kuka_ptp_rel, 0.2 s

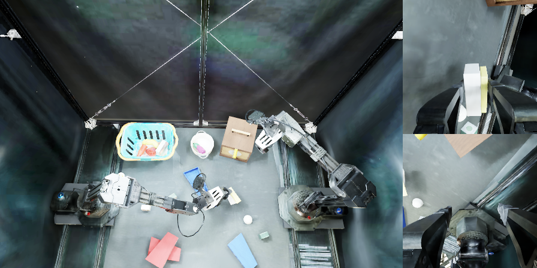R joints -50 -12 10 1 94 -1, 208 -280 253, -3 -2 -100, 67 -74 0, 61. L joints -6 32 6 -97 -34 -16, 47 -129 77, 46 -69 -55, 29 -47 84, 30. Camera -222 7 1252, 43 -1 -90, 1 -100 2

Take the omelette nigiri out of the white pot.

R: GRIP(61.8)
L: PTP_REL {A1 -1.04, A2 0.75, A3 -0.16, A4 -1.30, A5 -2.54, A6 0.85}
L: GRIP(19.2)
